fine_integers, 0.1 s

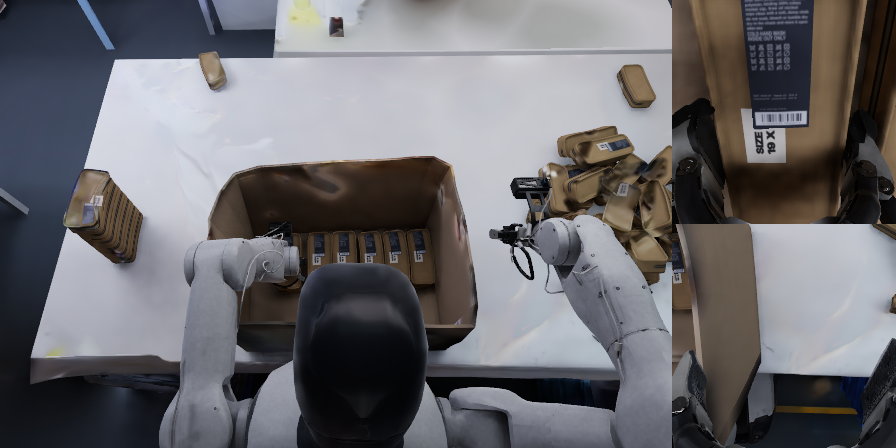R 399 -400 439, 49 0 -87, 1 -100 0, 119. L 486 163 37, 34 1 -94, 3 -100 0, 87. Camera -15 12 1351, 44 0 -90, -1 -100 0
39920,-39999,43916,-30374,-90,-8016,11923,48554,16314,3720,-30922,-436,-5497,8730

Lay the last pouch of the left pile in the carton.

39933,-39990,43921,-30376,-90,-8013,12016,48572,16329,3238,-30932,-328,-5498,10022
